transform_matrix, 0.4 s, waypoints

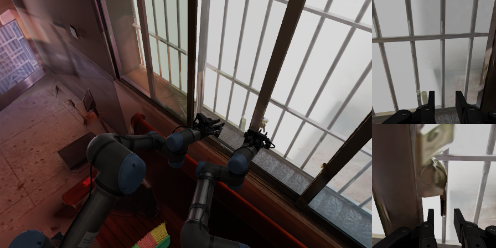R 1036 10 375, 96 10 -27, 11 -99 0, 26. L 926 199 399, 96 -14 -26, -14 -99 -1, 27. Camera 207 -236 1359, 47 44 -76, 69 -73 0
right matrix: 0.267 0.110 0.957 1.036 0.033 -0.994 0.105 0.010 0.963 0.004 -0.269 0.375; gripper: 0.026
left matrix: 0.259 -0.143 0.955 0.926 -0.043 -0.990 -0.136 0.199 0.965 -0.006 -0.262 0.399; gripper: 0.027

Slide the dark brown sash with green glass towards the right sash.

right matrix: 0.260 0.098 0.961 1.039 0.026 -0.995 0.094 -0.040 0.965 0.001 -0.262 0.384
left matrix: 0.258 -0.143 0.955 0.926 -0.043 -0.990 -0.137 0.199 0.965 -0.006 -0.261 0.399; gripper: 0.026
